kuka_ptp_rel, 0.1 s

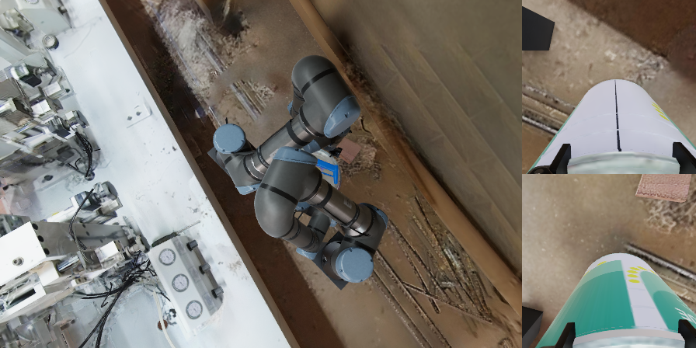R joints -286 -131 -135 -9 89 -33, -330 -62 425, 8 1 -100, -29 96 -2, 87. L joints -161 -141 -157 27 86 -88, -65 30 424, -8 0 -100, 29 -96 -2, 88. Camera 155 17 1922, -13 -13 -98, -72 70 0

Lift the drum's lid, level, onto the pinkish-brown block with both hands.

R: PTP_REL {A1 0.00, A2 0.23, A3 -0.05, A4 -0.20, A5 -0.01, A6 0.00}
R: GRIP(87.2)
L: PTP_REL {A1 0.03, A2 -0.04, A3 0.00, A4 0.02, A5 0.00, A6 0.05}
